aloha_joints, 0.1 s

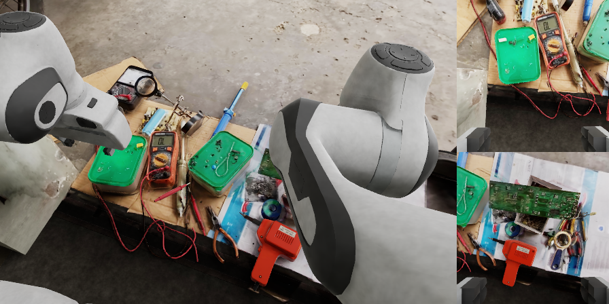R joints -1 -39 -1 -160 1 121 44, 326 -243 313, 0 3 -100, -3 -100 -3, 78. L joints 0 -35 1 -159 3 122 49, 331 241 299, -3 2 -100, -8 -100 -2, 77. Camera 6 -100 840, 54 8 -83, 15 -99 0
[-0.003, -0.617, 0.024, -2.778, 0.048, 2.131, 0.857, 0.98, -0.021, -0.676, -0.026, -2.785, 0.011, 2.108, 0.769, 1.00]

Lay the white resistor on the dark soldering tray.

[-0.014, -0.429, 0.047, -2.704, 0.135, 2.196, 1.039, 0.89, -0.073, -0.681, -0.092, -2.745, -0.042, 2.057, 0.684, 1.00]
